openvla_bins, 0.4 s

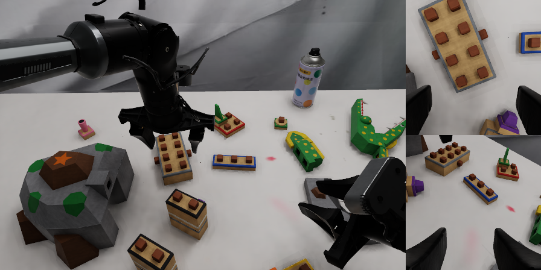R 178 99 421, -55 -9 83, 70 -60 40, 44. L -58 15 518, 5 60 80, 99 8 -13, 79. Camera 471, -5 -73 -68

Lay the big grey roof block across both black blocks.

128 128 128 128 128 128 113 124 124 147 128 100 94 203
